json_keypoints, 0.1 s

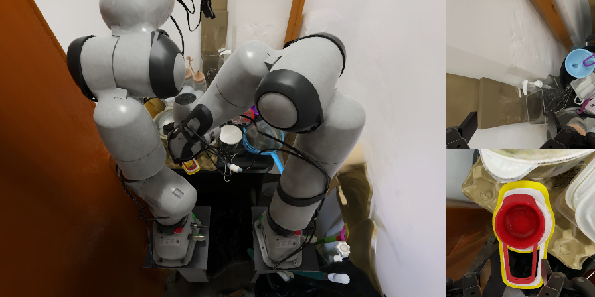R 244 174 136, 0 12 -99, 57 -82 -10, 67. L 688 65 574, 53 -29 -80, -84 -8 -53, 89. Camera -309 -5 959, 60 3 -80, 2 -100 -2
{"right": {"points": [244.1, 160.1, 255.6, 219.0, 209.8, 140.6, 268.8, 138.5, 132.1]}, "left": {"points": [624.1, 99.7, 670.1, 641.5, 60.9, 545.3, 733.7, 70.0, 603.1]}}

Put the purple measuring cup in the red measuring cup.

{"right": {"points": [241.2, 144.1, 327.6, 218.0, 193.0, 212.1, 266.7, 122.0, 204.6]}, "left": {"points": [624.1, 99.7, 670.4, 641.1, 60.9, 545.5, 733.8, 70.0, 603.3]}}
